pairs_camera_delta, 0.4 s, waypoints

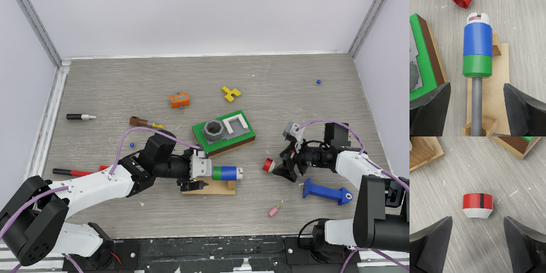R 227 78 998, -78 -3 62, 45 -71 53, 62. L 4 100 933, 87 12 47, -1 97 -22, 64. Camera 959, -1 -51 -86

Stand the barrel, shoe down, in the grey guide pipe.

R: position x=-18 y=+5 z=+23 rotation rx=-0.3 ry=+0.0 rz=+1.6 grip=+1 | L: position x=+0 y=+0 z=+0 rotation rx=+0.0 ry=+0.1 rz=+0.0 grip=+1
